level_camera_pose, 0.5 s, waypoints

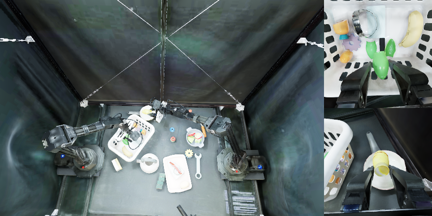R -69 1172 562, -80 54 26, 32 2 95, 29. L -215 1162 395, 6 100 -2, -54 1 -84, 33. Camera 1248, 1 89 45, 100 -1 0
R483793391420554526532502595029 L446790349506600498446501416033

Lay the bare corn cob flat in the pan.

R482794391419553527532502595000 L445798347504600497446499416028
